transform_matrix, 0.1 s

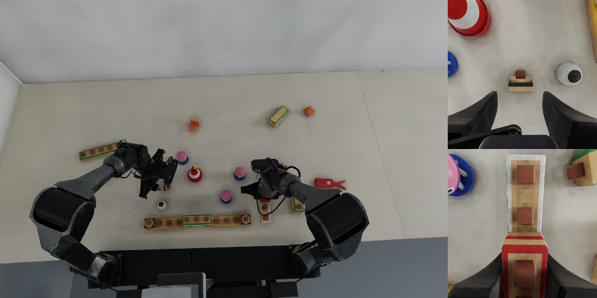R 207 -202 38, 4 -1 -100, -3 -100 0, 31. L 265 148 62, -4 -14 -99, -95 33 -1, 51. Camera -40 -48 1013, 40 -3 -92, -5 -100 1
right matrix: 0.999 -0.026 0.040 0.207 -0.026 -1.000 -0.005 -0.202 0.040 0.004 -0.999 0.038; gripper: 0.031
left matrix: -0.323 -0.945 -0.040 0.265 -0.935 0.326 -0.140 0.148 0.145 -0.008 -0.989 0.062; gripper: 0.051

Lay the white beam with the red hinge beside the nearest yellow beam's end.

right matrix: 0.998 0.000 0.056 0.207 0.000 -1.000 0.004 -0.200 0.056 -0.004 -0.998 0.018; gripper: 0.000
left matrix: -0.324 -0.945 -0.049 0.264 -0.934 0.327 -0.144 0.146 0.152 -0.001 -0.988 0.057
